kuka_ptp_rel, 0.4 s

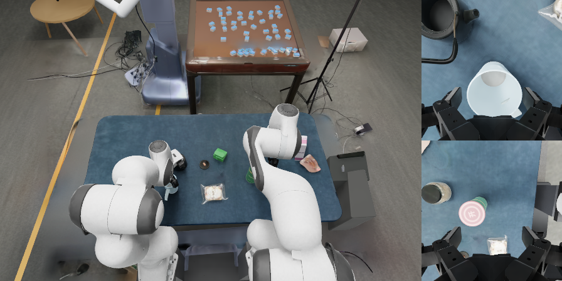R joints -17 -39 15 -150 10 112 35, 345 -253 324, 0 0 -100, -100 -1 0, 85. L joints 6 -10 -14 -165 -6 155 3, 350 208 108, 0 0 -100, -78 -63 0, 85. Camera -159 11 1263, 54 -1 -84, -2 -100 0

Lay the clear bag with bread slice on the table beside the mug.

R: GRIP(85.0)
L: PTP_REL {A1 -6.99, A2 -7.72, A3 -2.58, A4 1.66, A5 -2.40, A6 -9.38, A7 3.66}
L: GRIP(85.0)
